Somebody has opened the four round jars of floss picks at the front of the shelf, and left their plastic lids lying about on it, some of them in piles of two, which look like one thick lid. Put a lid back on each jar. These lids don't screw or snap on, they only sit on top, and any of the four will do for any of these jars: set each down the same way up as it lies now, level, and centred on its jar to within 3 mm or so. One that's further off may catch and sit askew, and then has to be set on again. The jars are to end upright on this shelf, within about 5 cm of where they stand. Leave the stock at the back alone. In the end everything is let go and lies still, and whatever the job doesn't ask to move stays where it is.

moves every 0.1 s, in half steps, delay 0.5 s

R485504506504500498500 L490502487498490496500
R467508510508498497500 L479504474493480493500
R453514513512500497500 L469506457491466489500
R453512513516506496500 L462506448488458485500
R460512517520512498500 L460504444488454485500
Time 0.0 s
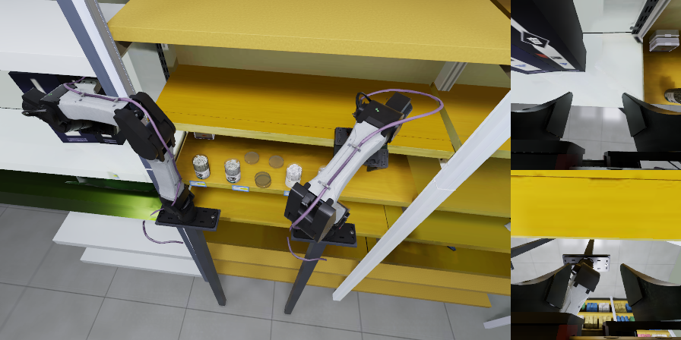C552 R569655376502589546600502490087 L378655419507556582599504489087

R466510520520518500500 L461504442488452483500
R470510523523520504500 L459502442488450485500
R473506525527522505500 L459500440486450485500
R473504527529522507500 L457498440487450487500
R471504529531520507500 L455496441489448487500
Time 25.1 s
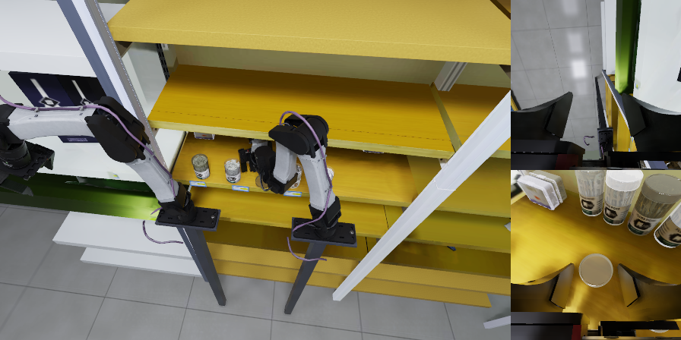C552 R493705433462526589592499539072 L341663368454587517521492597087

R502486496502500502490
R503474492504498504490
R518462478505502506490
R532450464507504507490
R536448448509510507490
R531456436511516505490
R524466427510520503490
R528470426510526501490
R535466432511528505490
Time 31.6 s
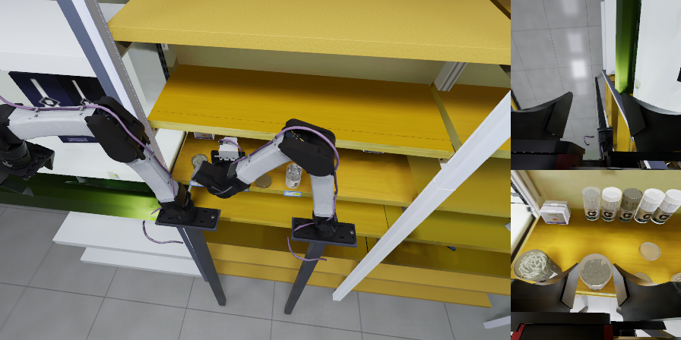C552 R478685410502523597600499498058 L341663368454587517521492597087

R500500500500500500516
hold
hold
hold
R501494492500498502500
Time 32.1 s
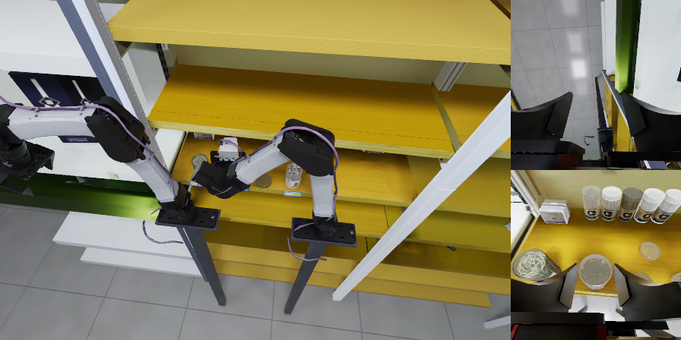C552 R478686410502523597600499498070 L341663368454587517521492597087

R500486486502496504500
R500476480503494508500
R501466476503492510500
R503454475504492514500
R504448477504494518500
R515436474502494520500 L500500502
R531428468502494522500
R529444471502494518500
R545454471496494517500
R559466469491494511500
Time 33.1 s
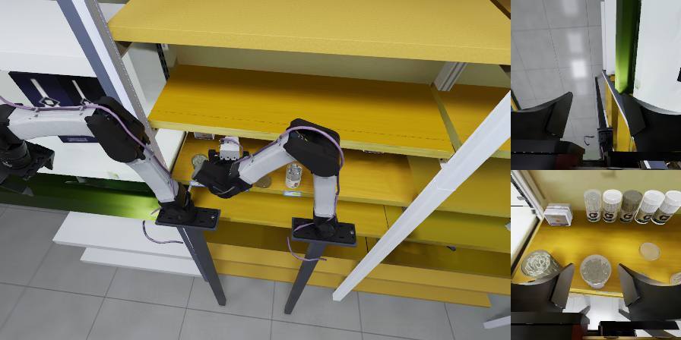C552 R478682408500523597600503499078 L341663368454587517521492597087

R555478470491494507500
R563478467487492508500 L522490500496496504500
R571488466483492506500 L546482497495492509500
R561498469482492502500 L546480495495492511500
R567498468480494502500 L556460496494488519500
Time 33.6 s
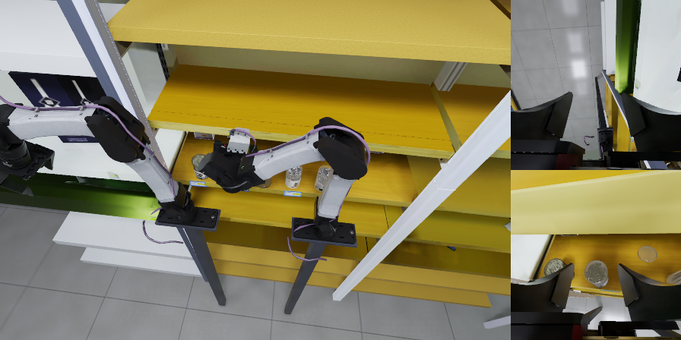C552 R481670406496521598599516501078 L341663368454587517521492597087

R575504467478494500500 L560452497493486525500
R565506473480496500500 L554466500494486521500
R573504470478496500500 L556462498494486523500
R581510471476498499500 L558464496493484525500
R570512476478498498500 L548476497494486519500
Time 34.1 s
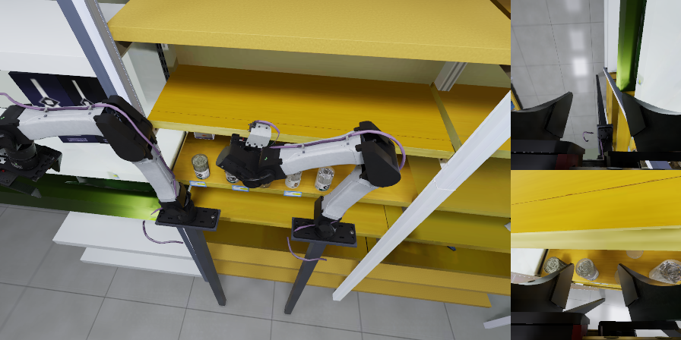C552 R492663402492527596597523502078 L347664367455588514519494598087

R578508475476500499500 L554468496494484523500
R581510471473500497500 L558466494493482525500
R568508474478500498500 L552478494494484519500
R571502472476502501500 L557470492494484523500
R577500469474502503500 L563472489495482525500
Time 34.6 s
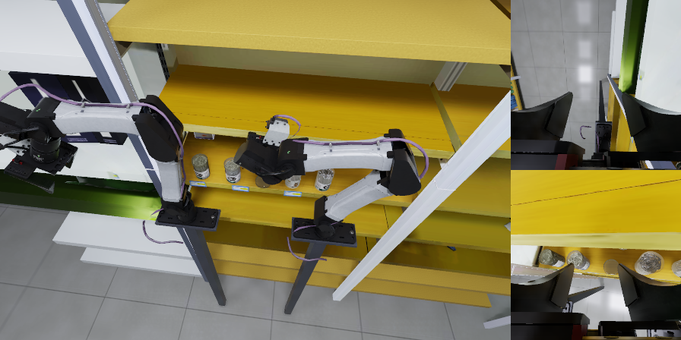C552 R505660397489539592597526501078 L360657366443582505512502599087

R562498475478502502500 L553484490496486519500
R569498472476502503500 L559476489496484523500
R575502467472502501500 L567478486494482521500
R559504471476502501500 L557490490496486515500
R563504467476500499500 L565484485496486517500
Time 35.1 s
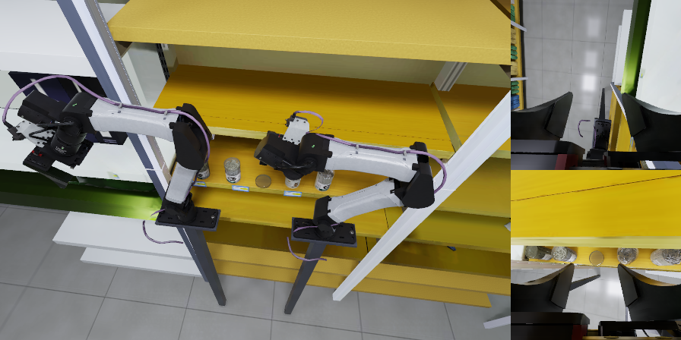C552 R518661393491550586597524496078 L370651366433574498505508600087

R568502462473500497500 L572488482496484519500
R557504469477500496500 L561498487497488512500
R558502463478500498500 L568494482500490514500
R560504459475500497500 L572492478500488514500
R548502464482500498500 L559500483499492508500
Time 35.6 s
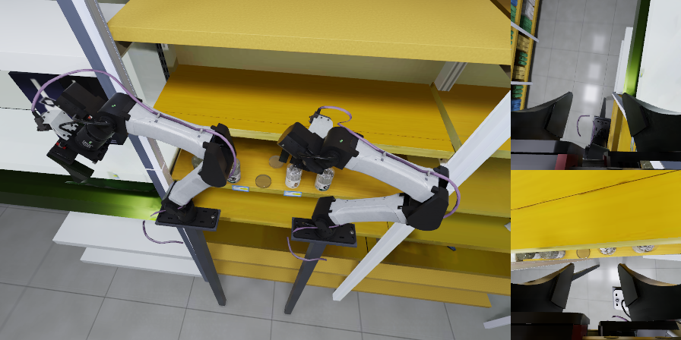C552 R532660390495561579595527485078 L381645366422562492499511599087

R548500462481500496500 L559502483501496508500
R550502458479500496500 L558502477503496508500
R541500469486502498500 L546498483503498508500
R536498466488498497500 L535496474507498505500
R533498468485494496500 L526496463509492505500
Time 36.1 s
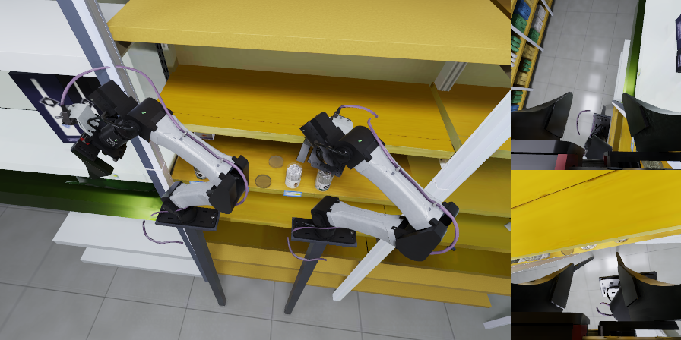C552 R547661386506572569593522469078 L393641367415552494499510599087

R555496466485508494500 L528496477513506505500
R555496466487506491500 L527498487512516503500
R553498468487500491500 L525500491512518501500
R555498474487496493500 L526504495514520498500
R533496490493486495500 L520504498510516497500
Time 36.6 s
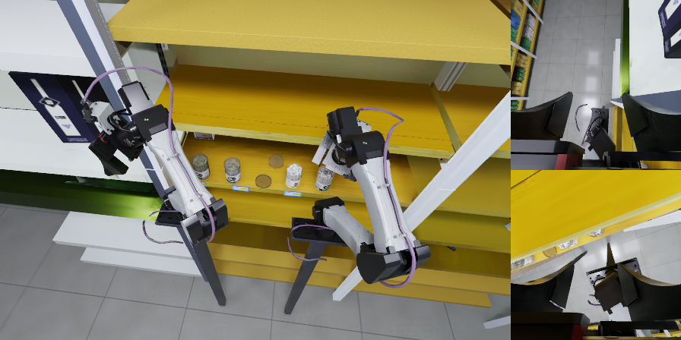C552 R560662380519580557587513453078 L402642369414550503508509599087

R536496494497482494500 L520504500512518497500
R545496493501486492500 L520504496512518497500
R544494493503494492500 L517502492512512497500
R553494492503492492500 L517504490512514497500
R564492493507492489500 L520506496511516495500
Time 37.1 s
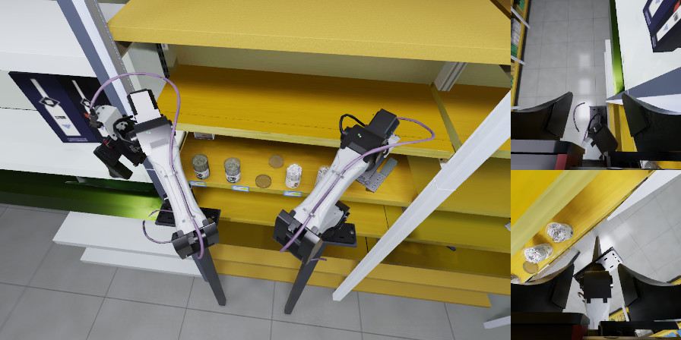C552 R576662369536585538570502429078 L406642370415549517521502598087

R560490495509496489500 L518506496509516495500
R570488492509494487500 L522508498509518493500
R575486490510494485500 L527510503509524493500
R567486490510496485500 L522508500509520493500
R573488488510496485500 L525510505507524493500
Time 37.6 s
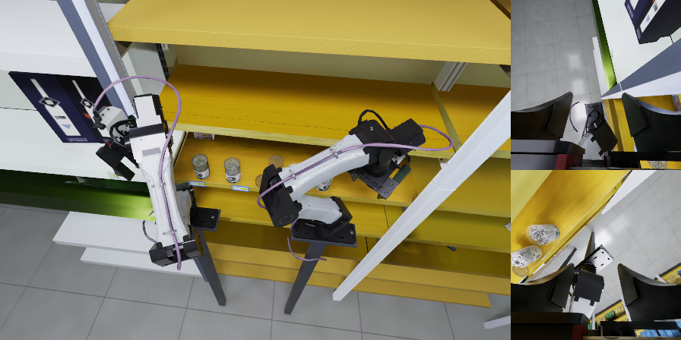C552 R583664363536588531566500425078 L410643373419550531534497594087

R577488485512498483500 L527512511505528491500
R567486486510498483500 L525510505505522493500
R575488484510500483500 L527512505505526493500
R580486479510500485500 L531514507507530493500
R571484484510500483500 L525512507505526493500
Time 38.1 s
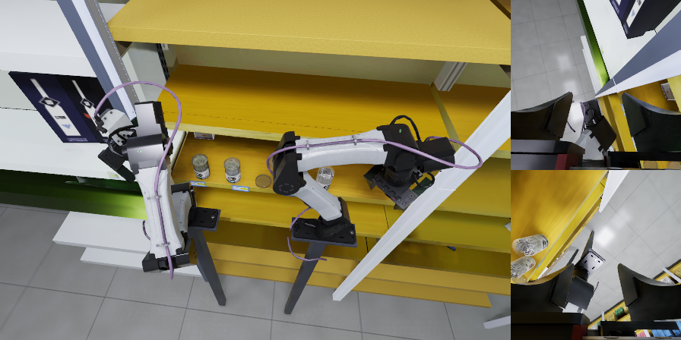C552 R594665357536589528559502419078 L413644374425550543544491589087

R576486479510500483500 L527514509505528493500
R578488477512502485500 L530518513503530494500
R568484482510500485500 L525516509503524494500
R574488480510502485500 L529518511503526494500
R578488479511502487500 L532516513505530493500
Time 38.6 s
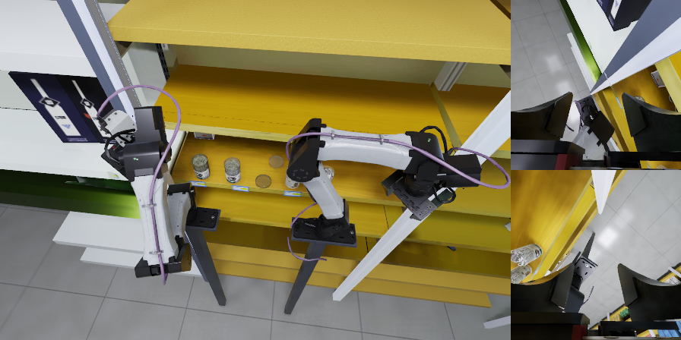C552 R604666351537588529553505416078 L417645376433551553555486583087

R568486482509502487500 L527516511505526493500
R576490479509502487500 L530514515507528493500
R578490477509504489500 L532514517505530493500
R568488482509504489500 L528512515505524493500
R574492480509506489500 L530510517507528493500
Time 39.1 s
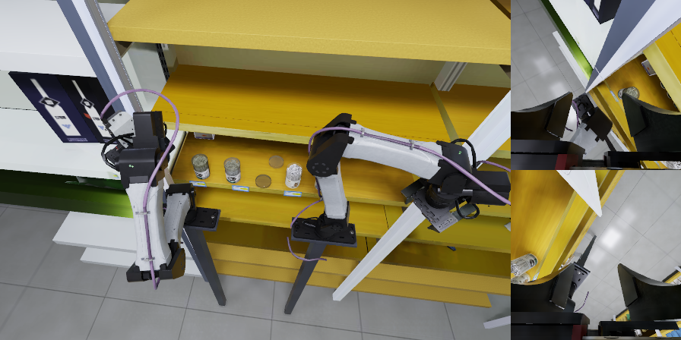C552 R616667344538588530547510412078 L422647378444552564566481573087

R576492479511508491500 L534510518509530493500
R568490482511508491500 L530506517509526493500
R572494480511508491500 L532504519511526493500
R566494483509508493500 L532504521511528493500
R567490485509508491500 L530504519511526493500
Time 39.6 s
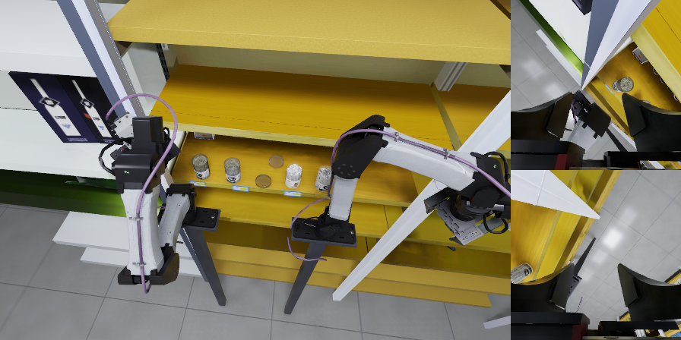C552 R627668337538588530543511411078 L427649379456553572575478562087

R561494487509508493500 L530502519511524493500
R551494490509508493500 L528500517511522493500
R547492493509506493500 L526500515511520495500
R542494495507506493500 L524500515511520495500
R536492498507504493500 L522500514509516495500
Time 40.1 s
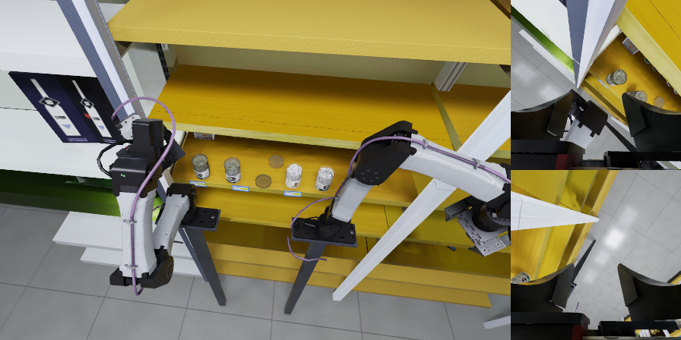C552 R640669331539587529538514408078 L432651381470554578583474550087

R528492501507504493500 L517498512509514495500
R523492504507502493500 L520496514509514495500
R515492506505500493500 L522498514511518495500
R515494506505500493500 L526500515511520493500
R513494507505500493500 L526500515511520493500
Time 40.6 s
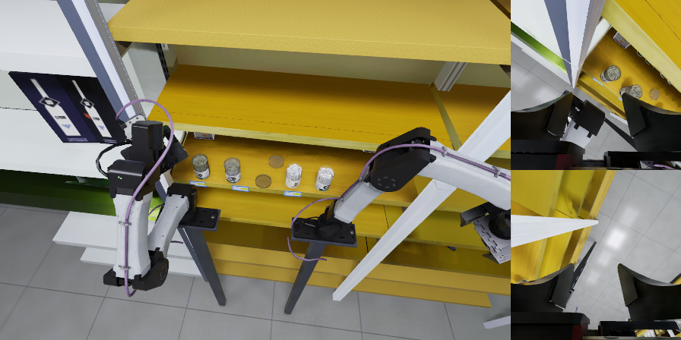C552 R647670327540587528533515407078 L435652383479554582586471541087

R513494507505500493500 L522498516511516493500
R513494507505500493500 L517496512509512495500
R511494507506500495500 L513494511509508495500
R509496505 L511492509509506495500
R506498503 L511492509509506495500
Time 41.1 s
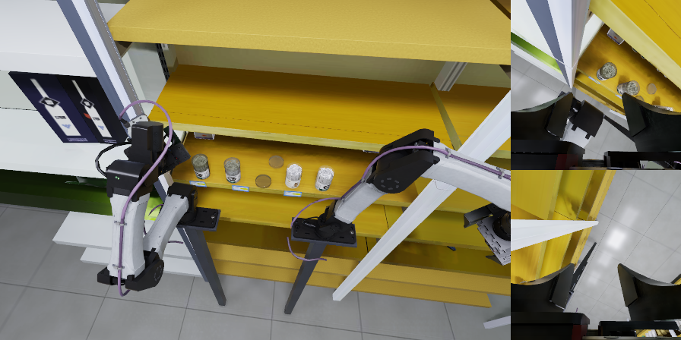C552 R649670326541587528532515407078 L438653384486553583589470534087

R502500502 L511492509509506495500
L509494507508504497500
L507496505506502497500
L504498502
hold
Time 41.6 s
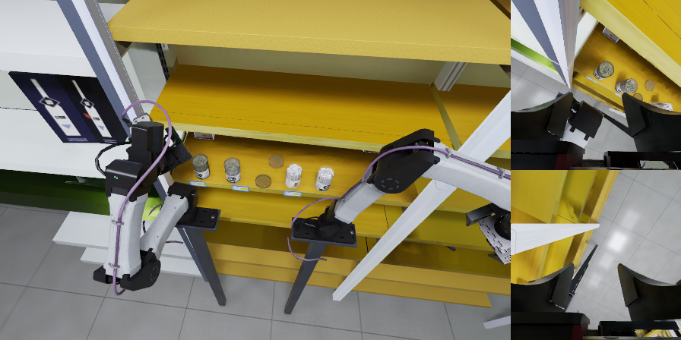C552 R650669327543585530532517407078 L439654384490553584590469530087

hold
hold
hold
hold
hold
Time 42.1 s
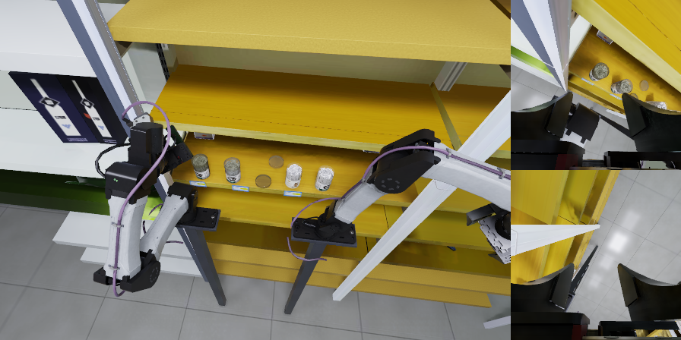C552 R650669327543585531532517407078 L441653385494549587590465526087

hold
hold
L511504505500510498500
L523508509502520496500
L534510514503528494500
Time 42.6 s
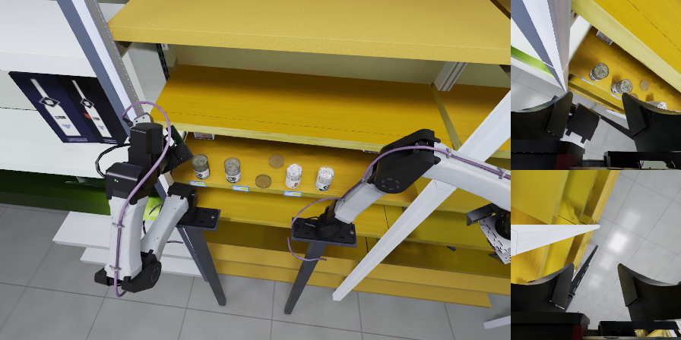C552 R650669327543585531532517407078 L441653385493549587590466526087

L540508516505532489500
L544506517507532489500
L544504517507532487500
L546502519507530487500
L548500519506530485500
L548502519506526485500
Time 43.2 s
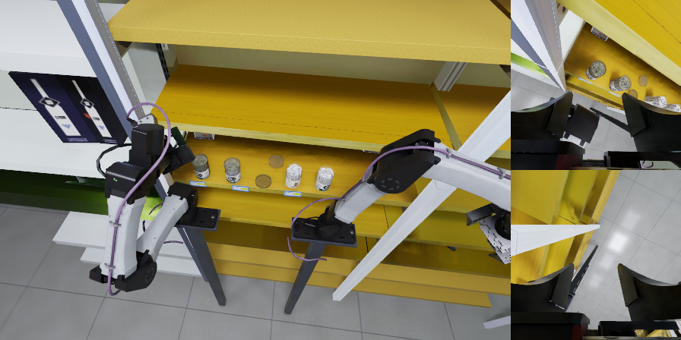C552 R650669327543585531532517407078 L444655386502549587592465518087

L550500517506526483500
L550500519506526485500
L551498521506524485500
L549500523508520485500
L545498523508512485500
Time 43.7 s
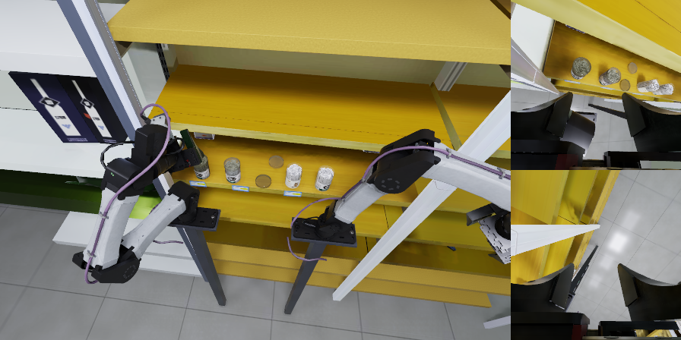C552 R650669327543585531532517407078 L453658389524547585592462495087

L553500526513510487500
L566502529517508486500
L557498524515506488500
L566494517521506488500
L567492523523494487500
